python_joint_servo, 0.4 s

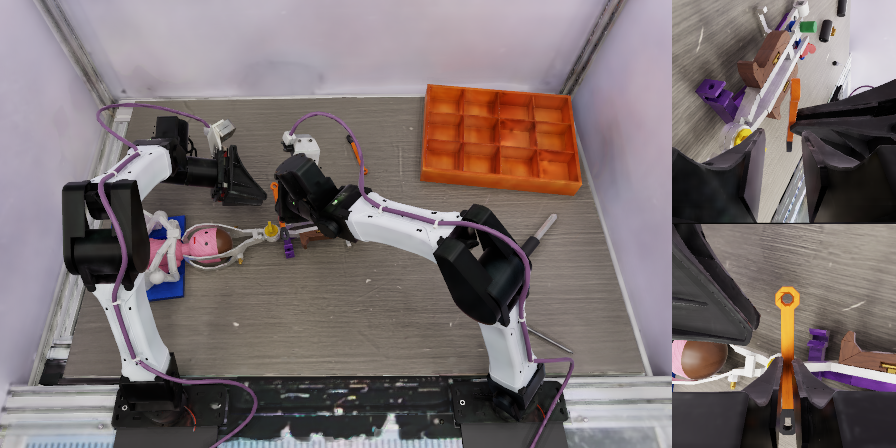R joints 50 116 85 -7 11 34, 364 109 111, 64 48 -60, 32 -88 -36, 8. L joints 1 118 83 -38 64 -5, 389 156 113, 13 -90 -41, -17 -43 89, 28. Camera -162 -9 962, 49 1 -87, -1 -100 -2
right.servo_j([0.867, 2.028, 1.485, -0.125, 0.190, 0.600])
right.gripper.move(0.008)
left.servo_j([0.009, 2.065, 1.442, -0.664, 1.122, -0.081])
left.gripper.move(0.028)

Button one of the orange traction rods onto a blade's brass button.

right.servo_j([0.867, 2.028, 1.485, -0.128, 0.190, 0.600])
right.gripper.move(0.000)
left.servo_j([-0.034, 2.048, 1.415, -0.533, 1.105, -0.171])
